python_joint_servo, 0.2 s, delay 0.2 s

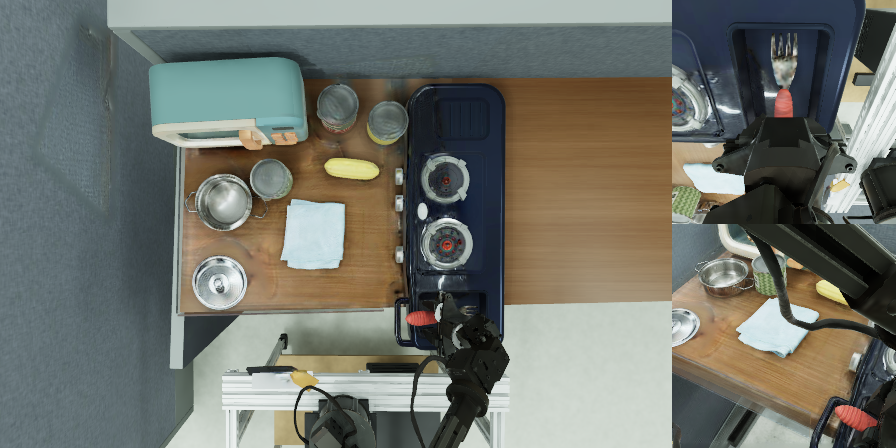R joints -49 5 37 16 60 32, 180 -149 56, 1 25 -97, -100 1 -1, 35. Camera 348 -10 748, -2 2 -100, -2 -100 -2
arm.servo_j([-0.858, 0.083, 0.641, 0.281, 1.050, 0.557])
arm.gripper.move(0.035)

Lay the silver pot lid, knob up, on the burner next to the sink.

arm.servo_j([-0.849, 0.020, 0.621, 0.269, 1.136, 0.588])
arm.gripper.move(0.036)
